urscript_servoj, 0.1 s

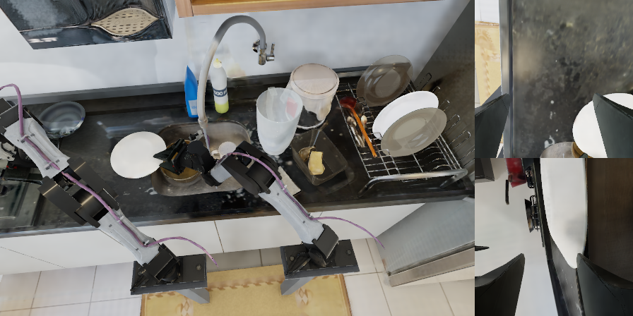R joints 45 149 87 52 -13 89, 396 279 211, 51 85 -17, -10 -14 -98, 54. L joints 44 115 117 -74 -23 -47, 279 558 379, -6 48 -88, 100 8 -2, 86. Camera -164 17 1087, 52 -2 -85, -9 -100 -3
servoj([0.7903, 2.6027, 1.5128, 0.9109, -0.2339, 1.5451]) # right
rq_move(97) # right
servoj([0.7641, 2.0121, 2.0477, -1.2856, -0.3968, -0.8163]) # left
rq_move(3) # left

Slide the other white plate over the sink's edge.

servoj([0.7824, 2.5485, 1.4409, 0.9071, -0.2406, 1.5381]) # right
rq_move(95) # right
rq_move(0) # left
